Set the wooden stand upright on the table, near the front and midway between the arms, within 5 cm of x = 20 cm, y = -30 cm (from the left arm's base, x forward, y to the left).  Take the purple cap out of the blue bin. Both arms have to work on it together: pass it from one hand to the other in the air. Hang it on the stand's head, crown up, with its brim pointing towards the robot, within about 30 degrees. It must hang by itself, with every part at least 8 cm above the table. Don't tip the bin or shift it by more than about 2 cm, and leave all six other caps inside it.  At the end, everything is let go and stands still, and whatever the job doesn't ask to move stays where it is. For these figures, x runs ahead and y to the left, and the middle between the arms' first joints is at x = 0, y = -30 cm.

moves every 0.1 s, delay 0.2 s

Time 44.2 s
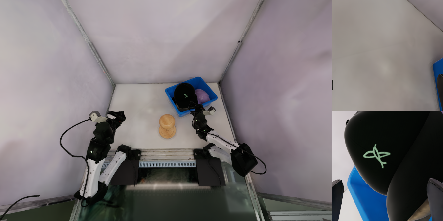C559 R553687379520504598563576484071 L419663341478523595576443532088

R522513525472502486500
R524513523472502488500
R525513522471501491500
R526513521471501493500
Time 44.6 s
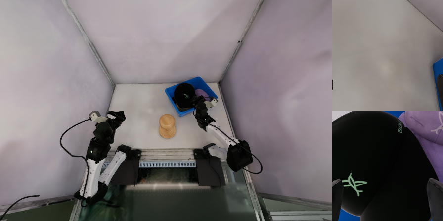C559 R561687390527524593571560464071 L419663341478523595576443532088

R525514521470500496500
R525514520470500498500
R524515518471499501500
R523514517472499502500
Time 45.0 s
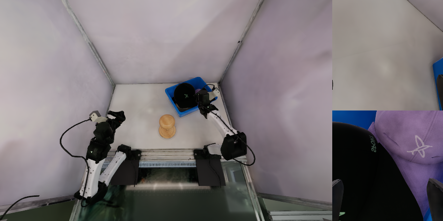C559 R569687399533544583572546447071 L419663341478523595576443532088

R522515516474499505500
R521514516475499506500
R514513508481498505500
R513512506483498506500
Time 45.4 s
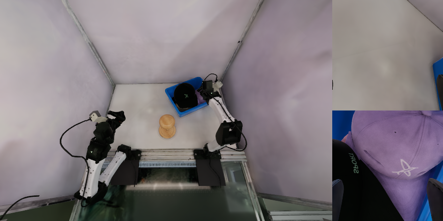C559 R576689406533561572570536438071 L419663341478523595576443532088

R511511504485498506500
R512507509487498506500
R511506509490499505500
R511508504490499505500
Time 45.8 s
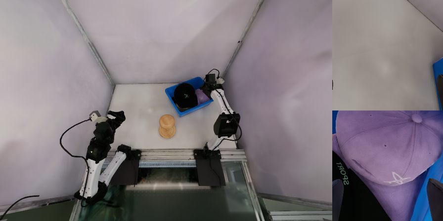C559 R580691411530573561567529432071 L419663341478523595576443532088

R509506503492499505500
R509504504493499504500
R509504505494499504500
R509504505494499504500
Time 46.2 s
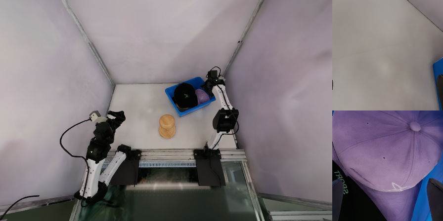C559 R582692413527578556566527430071 L419663341478523595576443532088

R509504505494500504500
R508504503495500503500
R506503501496499502500
R504503499497499501500
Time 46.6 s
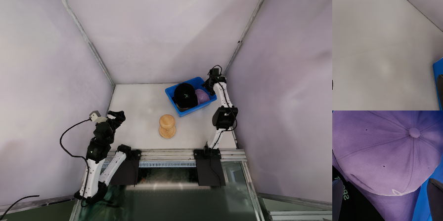C559 R584693415525581552565526429071 L419663341478523595576443532088

R504502500
R504501502
R504501502
R504501502
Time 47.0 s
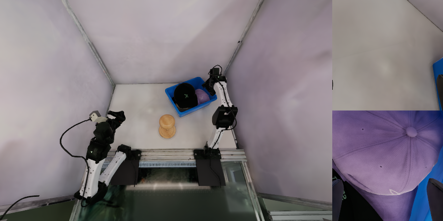C559 R584693415524583550565525428071 L419663341478523595576443532088

R503501501
hold
hold
hold
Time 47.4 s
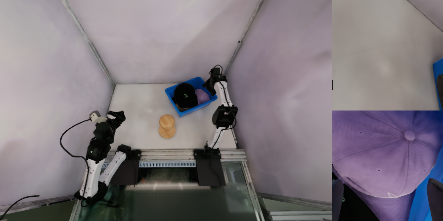C559 R586694415524583550565524428071 L419663341478523595576443532088

hold
R504512505501500501500
R507522510
R508524510
R504530510
R499529509
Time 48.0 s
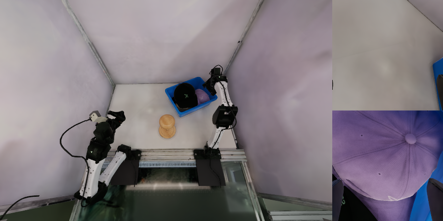C559 R587696416523583550565525428071 L419663341478523595576443532088

R497526508502499501500
R498521507
R497518507
R496515506
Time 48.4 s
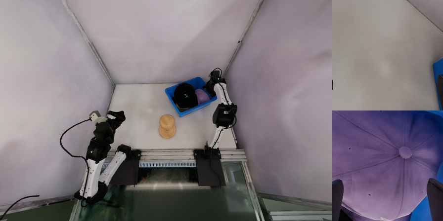C559 R587703417523584549565525428071 L419663341478523595576443532088

R496514505
R495515503
R493515503
R492515502
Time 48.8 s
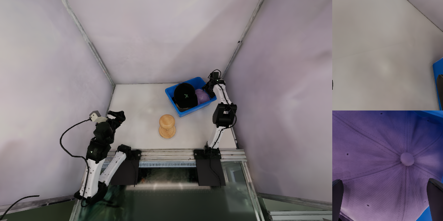C559 R587706418522584550565525428071 L419663341478523595576443532088

R492512503
R493510502
R493508501
R494508501
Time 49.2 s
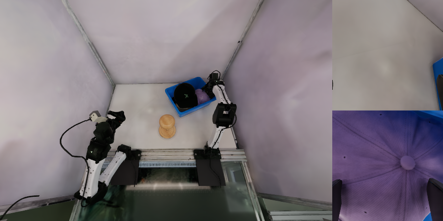C559 R587708419522583551565526429071 L419663341478523595576443532088

R494507500
R494507500
R495506500
R498504499
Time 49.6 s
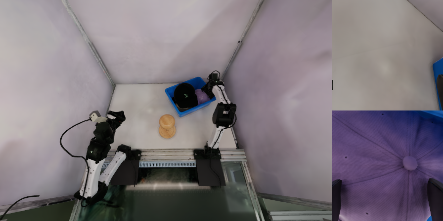C559 R586709419522583551565526429071 L419663341478523595576443532088

hold
R502498501
R502498501
R502497500
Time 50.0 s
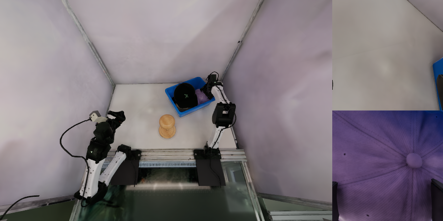C559 R585711419521584550565526429071 L419663341478523595576443532088

R502498500
R502498500
R501498500
R501498500
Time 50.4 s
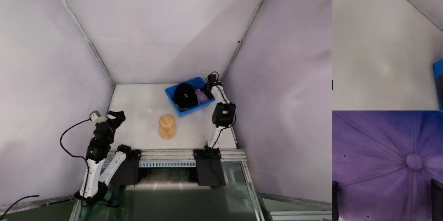C559 R585711419522583551565526429071 L419663341478523595576443532088

R501498500
R501498500
R500498500500500500460
R500498500500500500460
R502499498499500499460
R504500497499500499460
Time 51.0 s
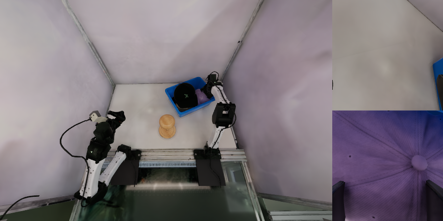C559 R584710419522583552565527429057 L419663341478523595576443532088

R503500497499500499460
R502500497499500499460
R501500497
R501500497
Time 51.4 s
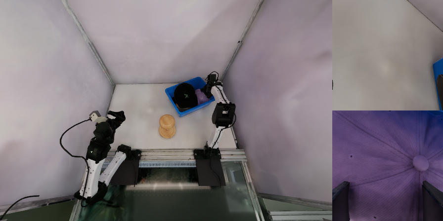C559 R584710419522583552565527429053 L419663341478523595576443532088

R502500497
R501500497
R501500497
R501500498
R501500498
R501500498
R501500498
R501500498
R501500498
R501500498
R501500498
R501500498
R497492499500500496490
R493484501501500492490
R491476502501500488490
R489470503502500486490
R487467504503500485490
R487467506504500486490
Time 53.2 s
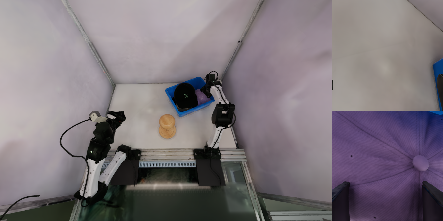C559 R583707419530581551567520429053 L419663341478523595576443532088

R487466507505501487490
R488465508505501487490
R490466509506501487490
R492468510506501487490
